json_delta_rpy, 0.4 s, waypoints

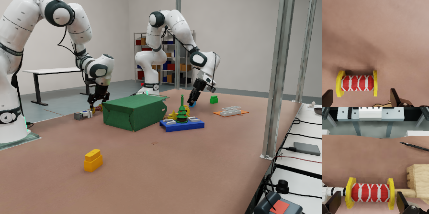R -55 14 44, -38 -2 -92, 2 100 -2, 89. L 439 355 64, -35 -29 -89, 59 -80 3, 89. Camera 1120 -907 397, -57 79 -24, 81 58 0

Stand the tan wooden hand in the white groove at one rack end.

{"right": {"position": {"x": 1.3, "y": 1.5, "z": 2.3}, "rotation": {"roll": 0.8, "pitch": -0.3, "yaw": -0.3}, "grip": 1.00}, "left": {"position": {"x": -0.1, "y": 12.8, "z": 27.3}, "rotation": {"roll": 1.1, "pitch": 1.1, "yaw": -0.9}}}
